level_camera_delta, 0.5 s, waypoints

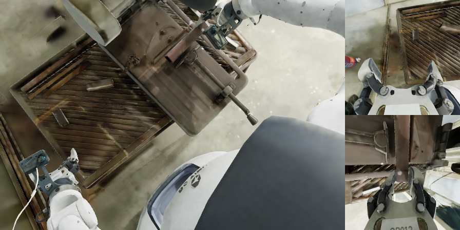R 95 986 513, -68 73 -5, -61 -53 59, 31. L -351 987 88, -45 59 67, 84 3 54, 126. Camera 1112, 0 98 22, 100 0 0

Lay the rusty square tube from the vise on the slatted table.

R431485385482519487469
